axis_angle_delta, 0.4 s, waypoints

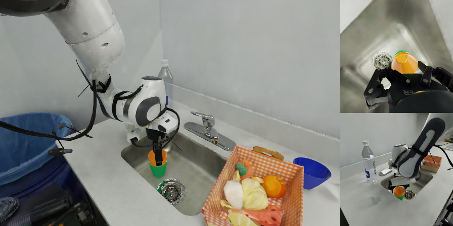R 534 105 89, -1 0 -100, 58 82 0, 88. Camera 193 -345 614, 60 64 -49, 72 -69 -3

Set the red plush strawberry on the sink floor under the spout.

position: -0.2 -3.5 11.1; rotation: 0.28 -0.94 0.18 2.7; gripper: 5.4
